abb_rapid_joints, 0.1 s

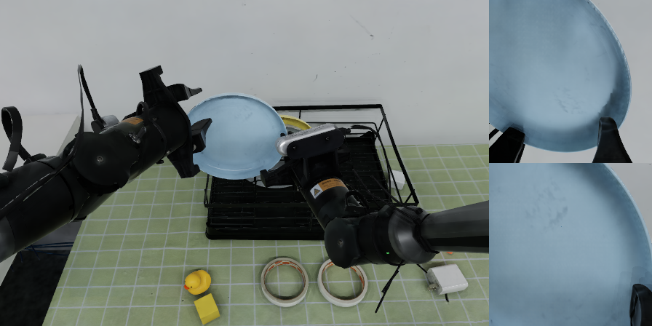R joints 42 114 -54 31 -53 -20, 447 -25 252, 94 31 -13, 32 -95 2, 4. L joints -25 84 -55 -50 -6 -68, 417 112 350, 87 -35 -35, 45 24 86, 38. Camera 23 31 669, 67 3 -74, -1 -100 -5
T_ROB_R: MoveAbsJ [42.2,113.9,-54.3,30.9,-53.0,-20.0], vmax, fine, tool0;
T_ROB_R: g_MoveTo 3.7;
T_ROB_L: MoveAbsJ [-25.2,83.5,-54.8,-49.7,-5.6,-68.2], vmax, fine, tool0;
T_ROB_L: g_MoveTo 38.4;

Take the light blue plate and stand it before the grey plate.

T_ROB_R: g_MoveTo 0.0;
T_ROB_L: MoveAbsJ [-25.6,90.6,-59.9,-42.0,-7.9,-75.2], vmax, fine, tool0;
T_ROB_L: g_MoveTo 37.8;
